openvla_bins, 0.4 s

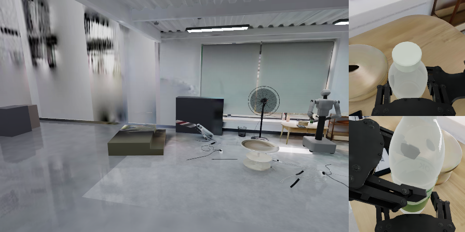R 3396 157 4605, -64 31 70, 70 -16 70, 72. L 3387 90 4599, 60 36 71, 72 15 -68, 59. Camera 1261, 0 -98 -22

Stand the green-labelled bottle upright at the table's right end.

123 129 133 128 128 128 255 128 128 128 128 128 128 170
